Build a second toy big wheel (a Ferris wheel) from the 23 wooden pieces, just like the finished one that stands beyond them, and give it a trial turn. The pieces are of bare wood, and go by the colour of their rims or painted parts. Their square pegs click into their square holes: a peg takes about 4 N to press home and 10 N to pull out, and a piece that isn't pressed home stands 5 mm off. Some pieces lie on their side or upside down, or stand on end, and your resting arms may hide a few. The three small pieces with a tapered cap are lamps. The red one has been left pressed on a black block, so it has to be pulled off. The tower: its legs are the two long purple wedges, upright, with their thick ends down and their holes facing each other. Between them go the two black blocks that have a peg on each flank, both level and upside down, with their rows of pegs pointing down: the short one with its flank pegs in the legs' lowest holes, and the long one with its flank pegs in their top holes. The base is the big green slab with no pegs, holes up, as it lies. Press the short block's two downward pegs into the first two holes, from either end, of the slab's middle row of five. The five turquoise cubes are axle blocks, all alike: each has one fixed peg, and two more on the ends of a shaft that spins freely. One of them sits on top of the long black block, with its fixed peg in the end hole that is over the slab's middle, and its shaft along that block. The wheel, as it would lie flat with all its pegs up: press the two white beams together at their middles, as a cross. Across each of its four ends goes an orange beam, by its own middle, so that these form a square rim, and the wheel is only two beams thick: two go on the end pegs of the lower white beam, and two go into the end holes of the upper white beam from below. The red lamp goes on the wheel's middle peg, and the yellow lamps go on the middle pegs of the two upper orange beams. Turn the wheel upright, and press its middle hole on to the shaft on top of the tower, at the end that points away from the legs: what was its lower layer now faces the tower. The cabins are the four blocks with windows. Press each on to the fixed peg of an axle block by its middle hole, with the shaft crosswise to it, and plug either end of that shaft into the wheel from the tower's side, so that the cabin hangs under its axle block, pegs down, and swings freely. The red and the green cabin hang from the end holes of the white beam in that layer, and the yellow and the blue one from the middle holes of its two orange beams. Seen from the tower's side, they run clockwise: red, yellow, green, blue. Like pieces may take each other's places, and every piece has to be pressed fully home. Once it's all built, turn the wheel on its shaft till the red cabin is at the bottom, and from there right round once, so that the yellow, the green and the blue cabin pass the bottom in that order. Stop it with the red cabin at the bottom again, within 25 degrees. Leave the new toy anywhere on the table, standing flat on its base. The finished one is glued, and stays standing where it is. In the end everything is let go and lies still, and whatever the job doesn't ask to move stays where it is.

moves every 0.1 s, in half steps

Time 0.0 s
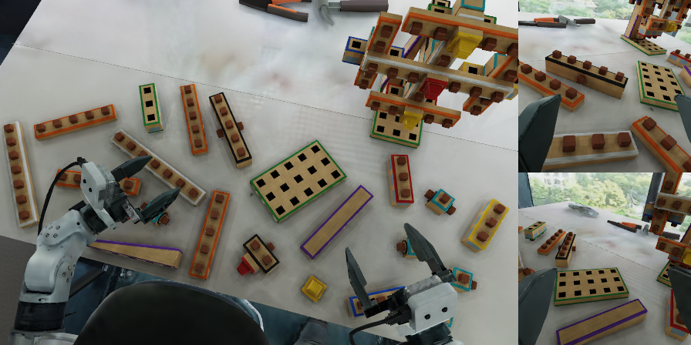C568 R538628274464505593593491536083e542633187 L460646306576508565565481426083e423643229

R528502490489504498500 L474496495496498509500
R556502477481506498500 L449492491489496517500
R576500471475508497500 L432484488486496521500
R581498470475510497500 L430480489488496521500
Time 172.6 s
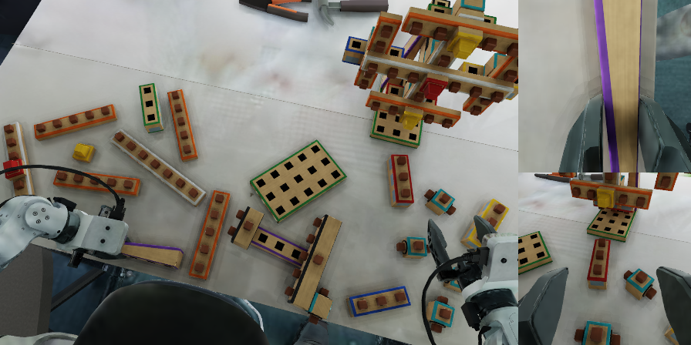C568 R570639283493531595600500507066e566589213 L442669277549586489479500402021e406609242

hold
hold
R473494506509500512489 L507478503500500498490
R445488510516498525489 L516454507499500494490
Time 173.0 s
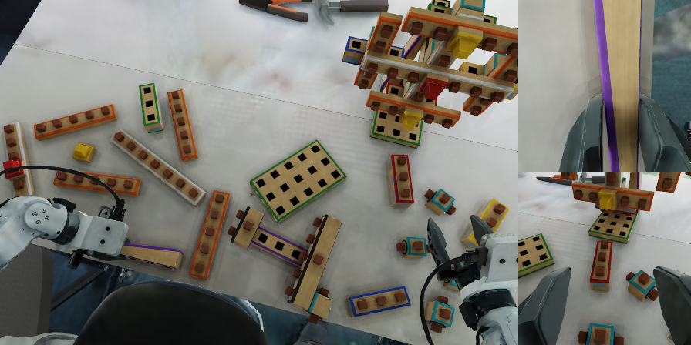C568 R570638284493530595600501507062e566590213 L442669277549586489479499402021e406608242

R433484513519498531494 L542448523503498485490
R439486511519500529500 L566454541509496477490
R449488509516500527500 L572468537507494476490
R446488508516498525500 L568480530501492477490
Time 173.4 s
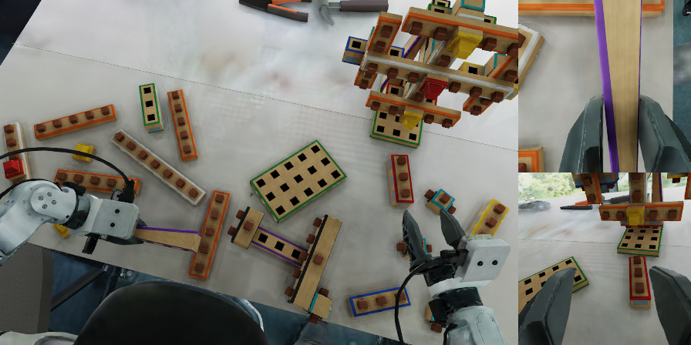C568 R559636286488518598598518509056e567593214 L451660282558581492480505402021e406608245

R444488508516498525500 L568480530501492477490
R444488508515498523500 L566482530502494479490
R443490509514498526500 L568482530503494479490
R441490509514498526500 L569480532503494479490
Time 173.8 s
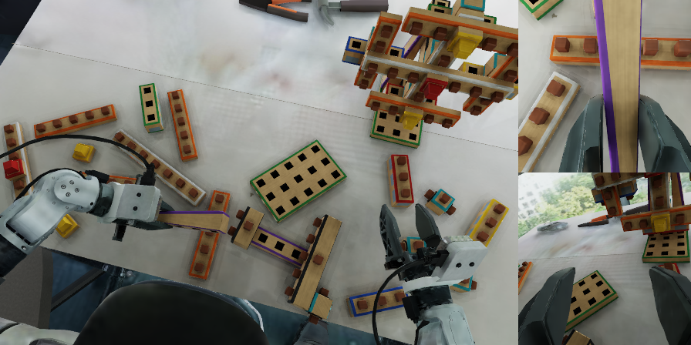C568 R550634287486507599594531511056e568599216 L463657288569572496485510402021e408615249

R438492508514496526500 L567478532503494479490
R436494508512496526500 L567478534505494478490
R434496508510498526500 L567478536505494478490
R434496508510498526500 L564478537506494480490
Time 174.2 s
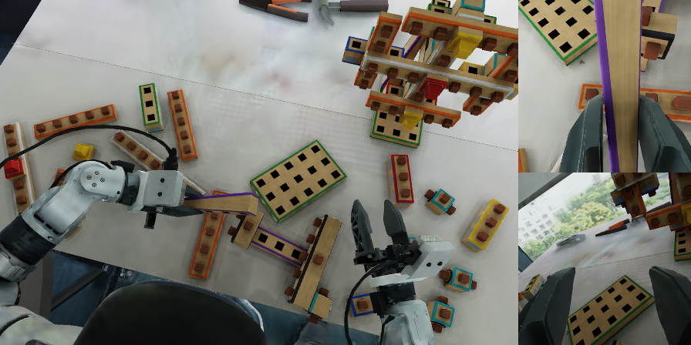C568 R538635289486498599587547514056e567609221 L478653294580560501490514402021e414623255

R432500509510496526500 L564476539508494480490
R430504509508496527500 L566476541507494478490
R433506511506498527500 L566476541508494480490
R432508509506498527500 L567474543508494480490
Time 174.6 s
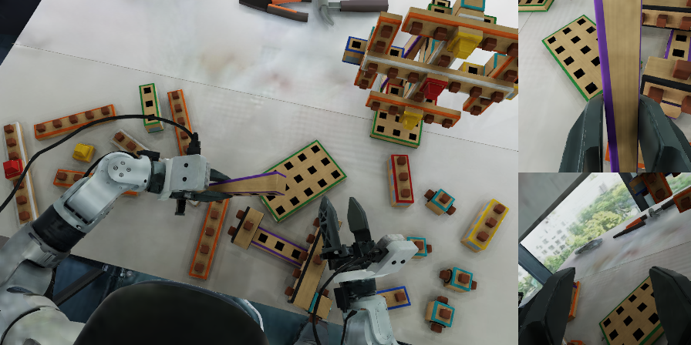C568 R526636291486492599578561516056e564621225 L490649300587549505495518402021e420629261

R432510509504498526500 L564474541508494480490
R439510510503498524500 L560476538508494480490
R454504506503496516500 L541480528507496486490
R460504505503496514500 L522484518507498492490
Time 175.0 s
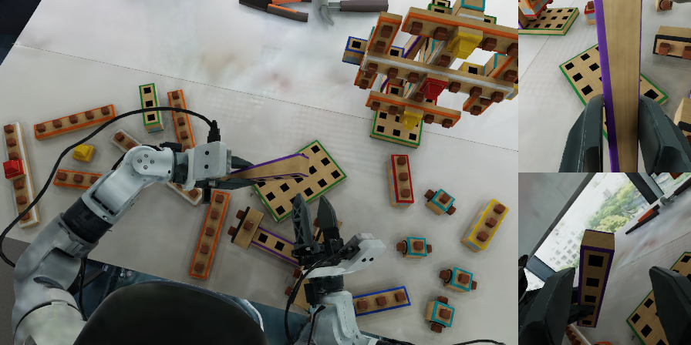C568 R517639293487490599569570517056e558631228 L498648305591540508501519402021e427633264

R462504504503496512500 L508484508507500496490
R462504504501498514500 L505484505508502498490
R468502503503498512500 L507484505508502498490
R472500502502498510500 L507484505506502499490
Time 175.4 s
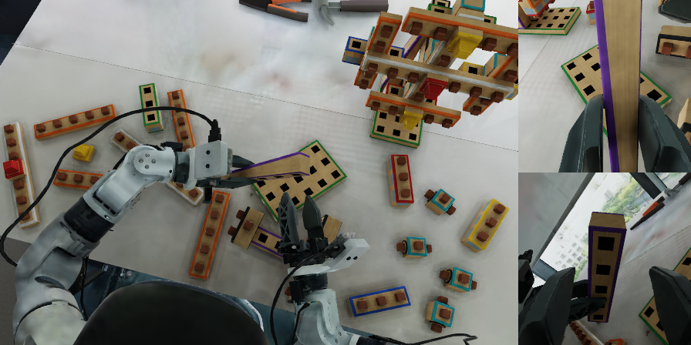C568 R512641294488489599564575516056e554635229 L499647306591540509501520402021e427633265

R474498502502496508500 L507482505505502497490
R475496499502496510500 L505488503
R475498499502496510500 L502492500
R476500501502498510500 L502494502
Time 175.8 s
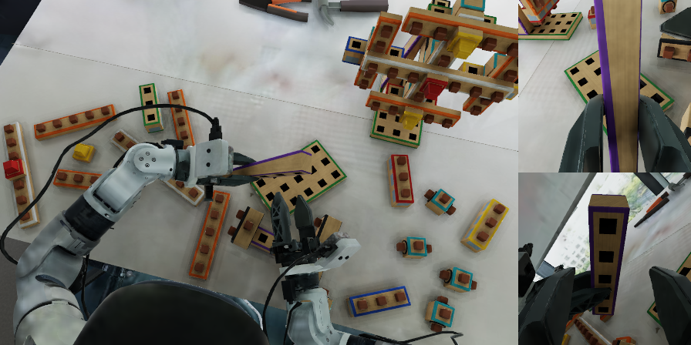C568 R509641294487488598561577517056e551637230 L499646306592539509500522402021e428632265

R480498502502498508500 L502496502
R486496501501498506500
R489494498
R489492498
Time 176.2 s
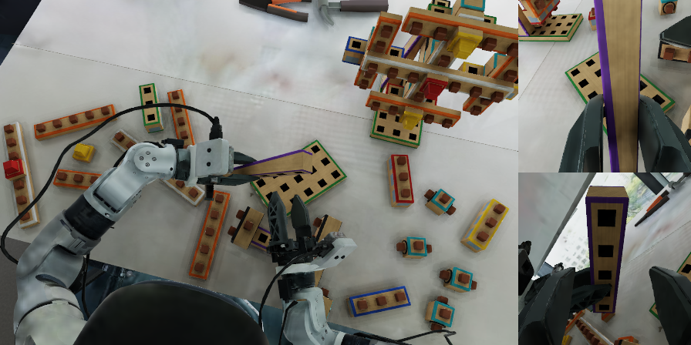C568 R508642294488488599560578517056e550638230 L499646306592539509500522402021e428632265

R489492498
R491494498
R493494497
R494496499
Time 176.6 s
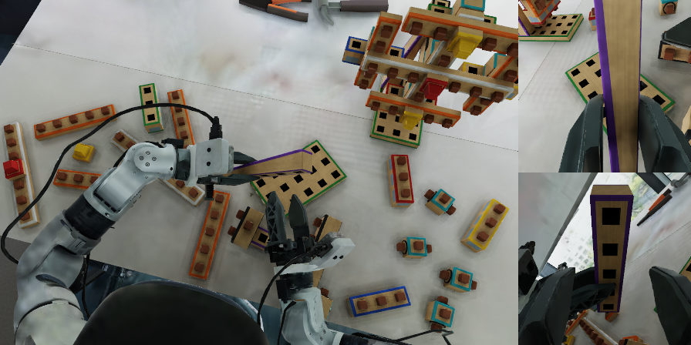C568 R507641294487487598559579518056e550638230 L499646306592539509500522402021e428632265

R496498499
hold
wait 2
R498496521
R496490536
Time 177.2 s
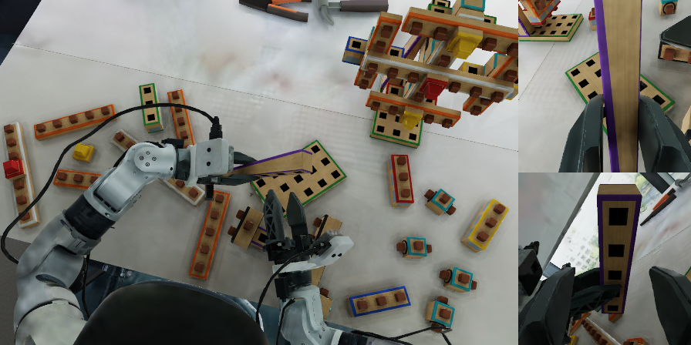C568 R506640296486486598559579519056e549638232 L499646306592539509500522402021e428632265

R499492543
R502498536
R503500532
R502500526
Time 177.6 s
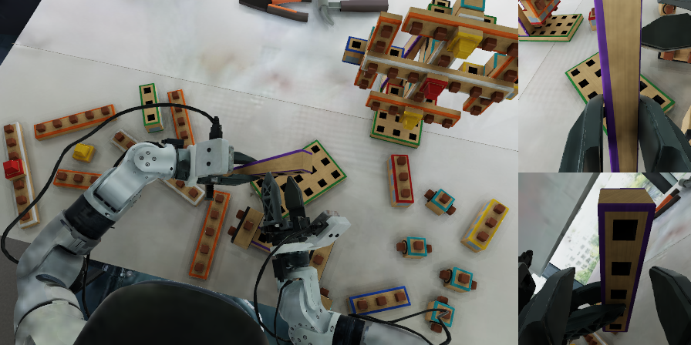C568 R506639301486487598559579519056e548637236 L499646306592539509500522402021e428632265

R503500524
R503500522
R503498522
R502498520
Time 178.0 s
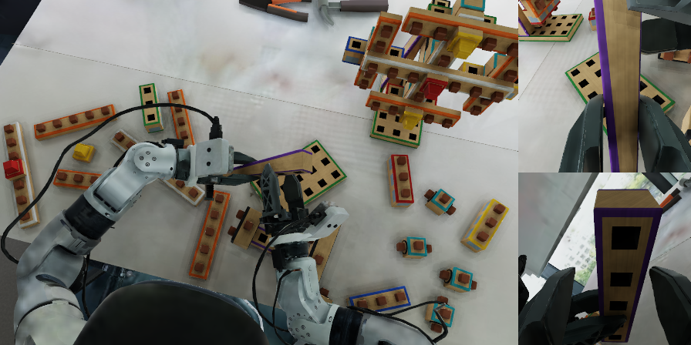C568 R505639305486487598559579518056e548637238 L499646306592539509500522402021e428632265

R502498518
R503498512
R504498507
R505498505500502500460
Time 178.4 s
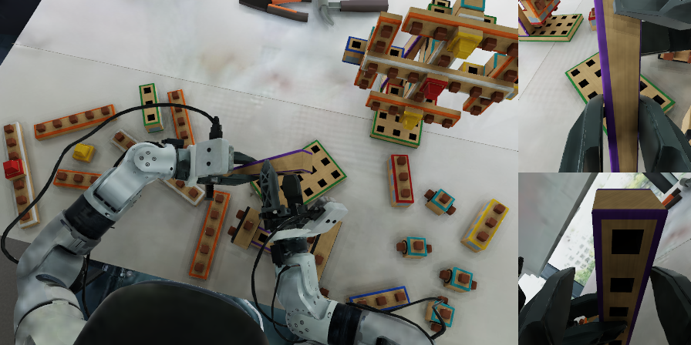C568 R505639306486487598559579518049e547637239 L499646306592539509500522402021e428632265

R505498505500502500460
R505498505500502500460
R501494504502500500469
R501494504502500502469
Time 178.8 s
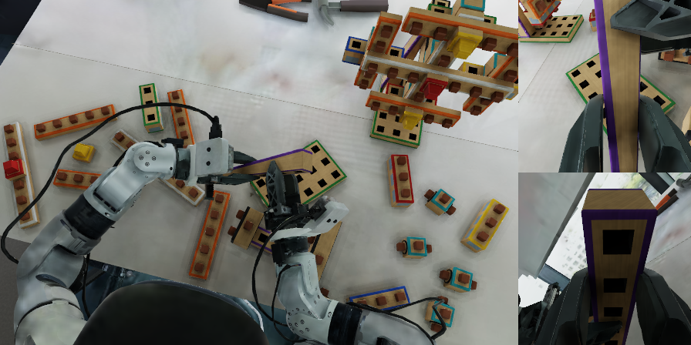C568 R506639306487489599559579517031e547637239 L499645306592538509500522402021e428632265

R500494502502500500469
R500496502
R500496502
R500496502 L500502498
L499504496
L500502498
L500502498
L500504498
L500502498
L500502498
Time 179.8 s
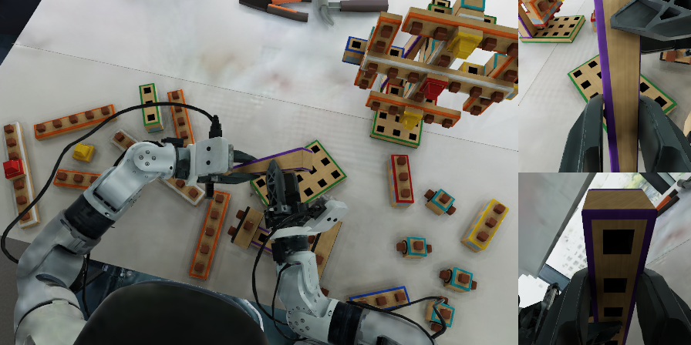C568 R506639307487488598559579517031e547637239 L499645307592538510501522403021e428632265

hold
L500502498500500500525
L498502498500500500525
L498502500500500502519
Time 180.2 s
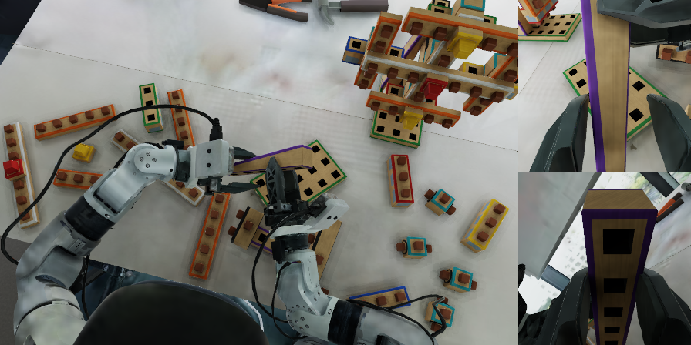C568 R506637307487486598559578519031e547636239 L499646306592539509500521402043e428632265

R501510496 L499496504
R501510496 L499496504
R502508498 L499496504
R500506498 L499496504
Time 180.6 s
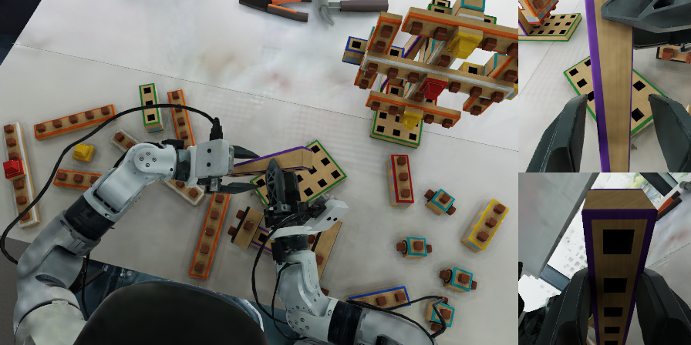C568 R506638307487487598559578518031e547636239 L499646306592539509500522402044e428632265

hold
hold
L484492500
L471488498
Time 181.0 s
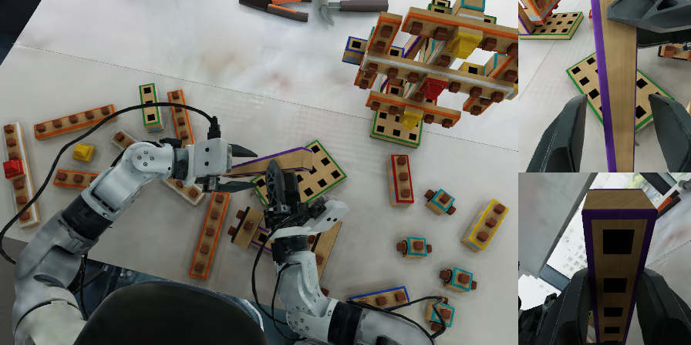C568 R506638306487488598559579518031e547637239 L497645306591540510501522403044e427632265

L476488495
L482486494
L480486494
L478486495
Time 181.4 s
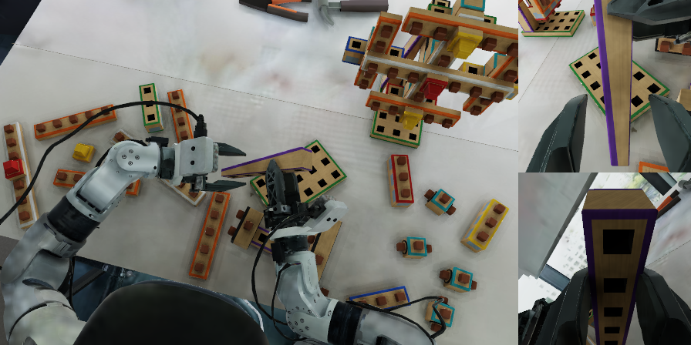C568 R506638306487488598559579518031e547637239 L493644306591540510501523403044e424630264

L483488496
L485490495
L485492495
L485490495
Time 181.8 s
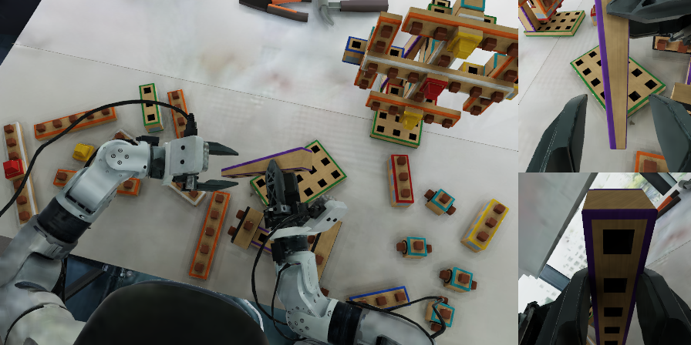C568 R506638306487488598559579518031e547637239 L490642306591540510500523403044e422629262

L487490497
L491494498
L495498497
hold
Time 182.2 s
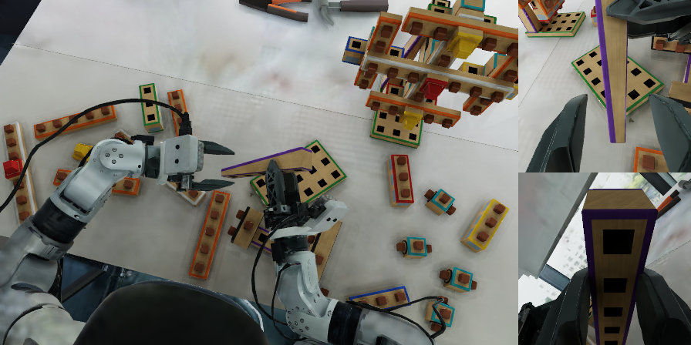C568 R506639306487488598559579518031e547637239 L489641305591540510500523403044e421629262

hold
hold
hold
hold
hold
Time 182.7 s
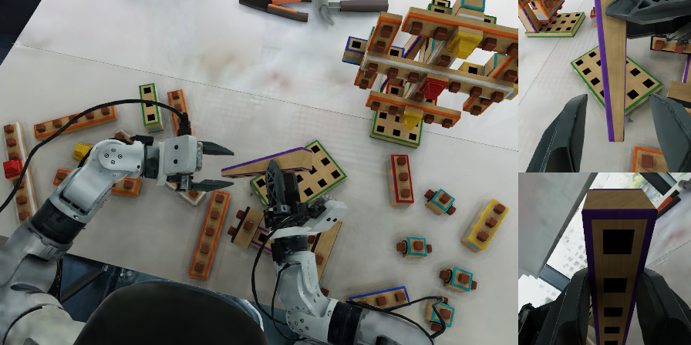C568 R506639306487488598559579518031e547637239 L489641305592539509500522403044e421629262

hold
R506490489507502486490 L506486501486500491511
R509480475514502472490 L513474501470502484511
R509472467520502463490 L515466505460502478506
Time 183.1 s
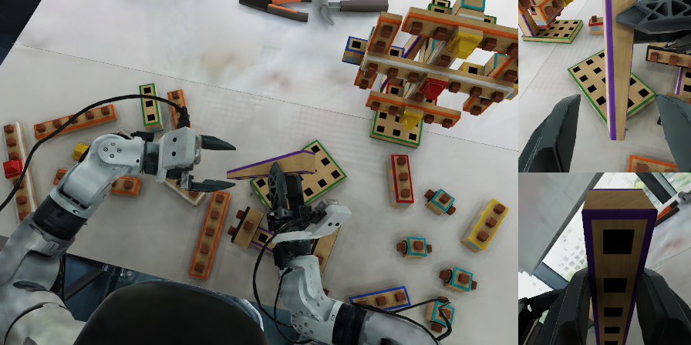C568 R507637304487484598567571520031e549636238 L490638305594534505501513401055e422629263

R506470464522500460490 L517466502456502479500
R502470465522500460490 L517468502456502479500
R504472464521500458490 L517466502456504479500
R504470464522502460490 L517466502456504477500
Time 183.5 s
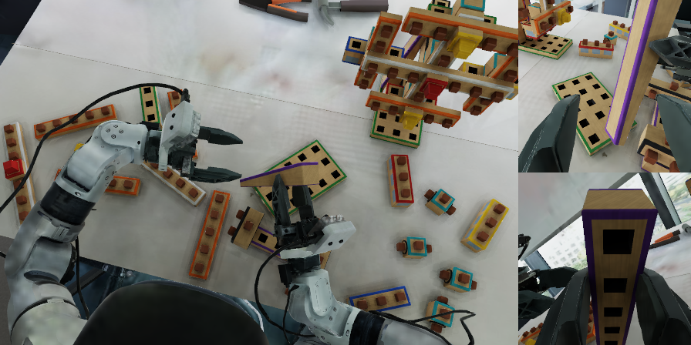C568 R509633298483475595583549528031e554633235 L493632306597522496499488401055e426628267

R509468465522502460490 L517464502456502477500
R507468466522502460490 L517464502456502477500
R509470467521502458490 L517464502456504479500
R507472466520502461490 L517464502456504479500
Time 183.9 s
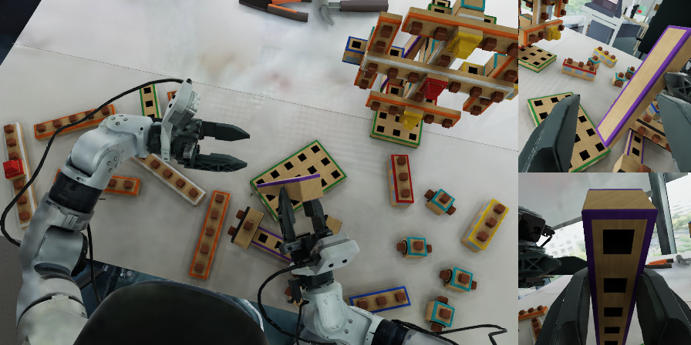C568 R511628292476468592592523532031e559628231 L495626307599507491495463407055e430628270

R509472467520504461490 L519464502456504479500
R508472470520504461490 L518462500456504477500
R506474472522504460490 L519462502456504477500
R505478478522504462490 L519462502458506479500
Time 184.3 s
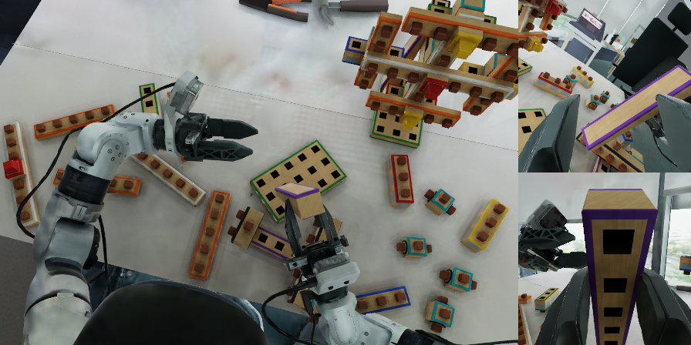C568 R512624287469463588595495532031e563623228 L498620308599491490486442420055e433628272

R505482485522506462490 L519460502458506479500
R505486493522508462490 L513474501472504486500
R502488498525508464490 L508488498486502493500
R501492504525510464490 L506496499
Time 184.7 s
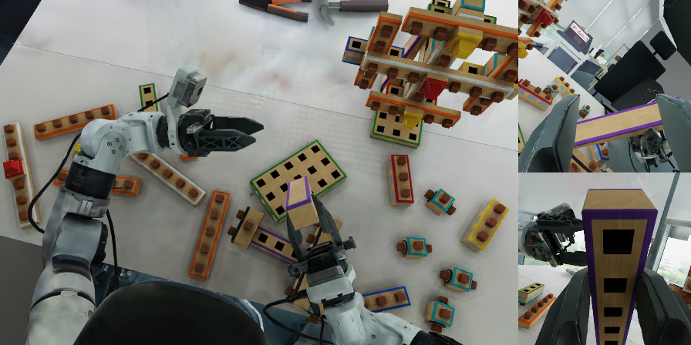C568 R512621285462458582592470527031e564620227 L499616309598482491481432429055e436628273

R503494512527512463490 L507496496
R504498518527512463490 L507498494
R502498520529512463490 L507498494
R500498518529512465490 L505498497
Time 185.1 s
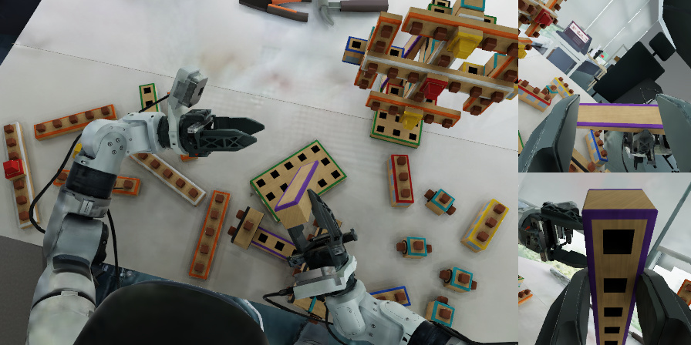C568 R511621287456453577583447516031e564619228 L499616309598482491481432429055e436628273

R500498520529514465490 L503498497
R500498520527514465490 L503500497
R502498520527514465490
R502498520529514465490
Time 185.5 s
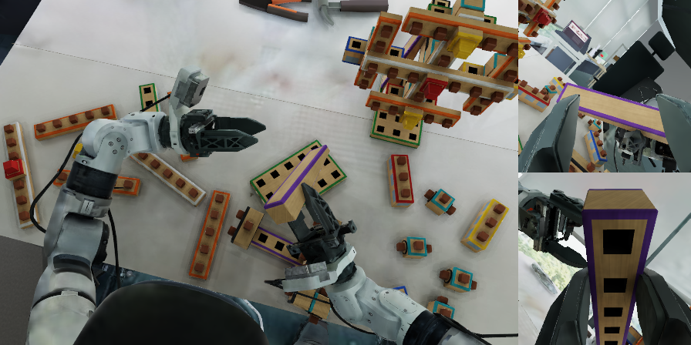C568 R510621290450451571570429501031e564620230 L500616309598482490480432429055e436628273

R503496522529512465490
R503496522529512465490
R503496522530514467490
R501496522530514467490
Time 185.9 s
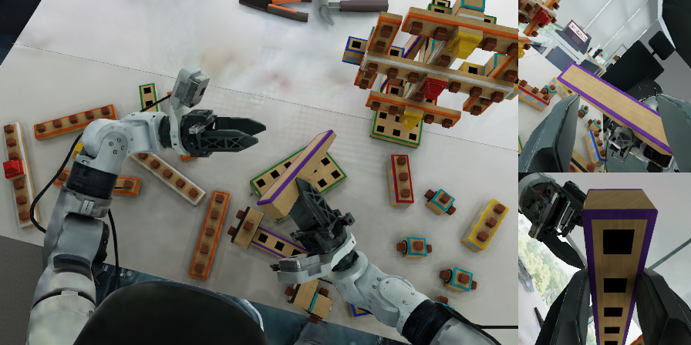C568 R509621293442451565553417485031e563619232 L500616308598482490480432429055e436628273

R503494522529514465490
R503494522529514465490
R503494522529514465490
R503494524531514466490
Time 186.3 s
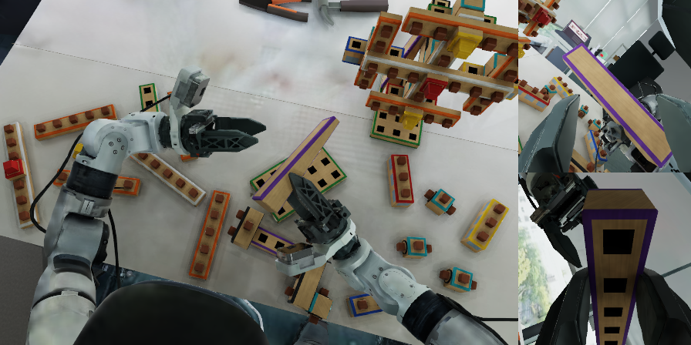C568 R508622295435454560533411468031e563619235 L500616308598482490480432429055e436628273

R503492524531512466490
R503492524531512466490
R503492524531514466490
R503492524530514467490
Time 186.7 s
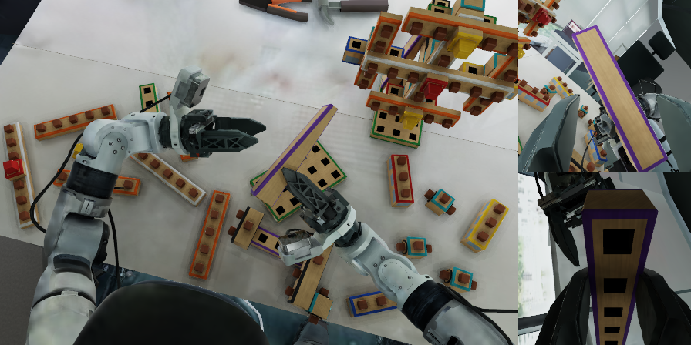C568 R507622298428458555513414451031e562618237 L500616308598482490480432429055e436628273

R503492524531514466490
R503492524531514466490
R503492524531514466490
R503492524531514466490
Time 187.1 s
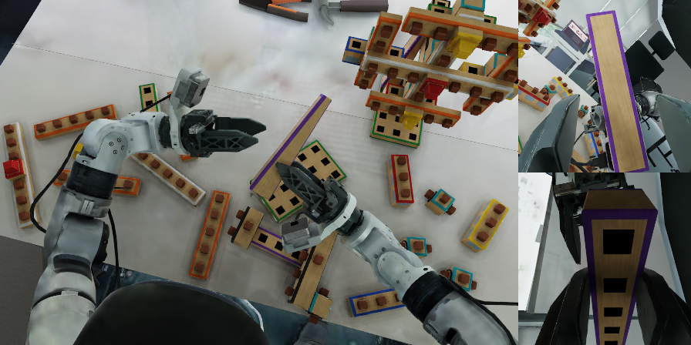C568 R506622300423464553495421439031e562617239 L500616308598482490480432429055e436628273

R503490524531512466490
R506490517522510479490
R509488512510508492490
R508488508504506501490
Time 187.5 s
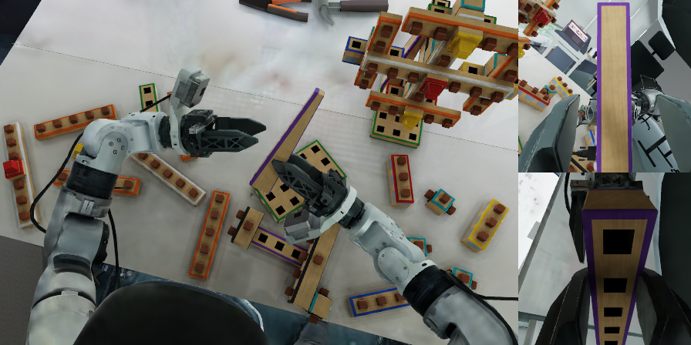C568 R505622302420470551481431430031e561616240 L500616308598482490480432429055e436628273

R508486508504504501490
R510486508505504503490
R508486507
R508488507
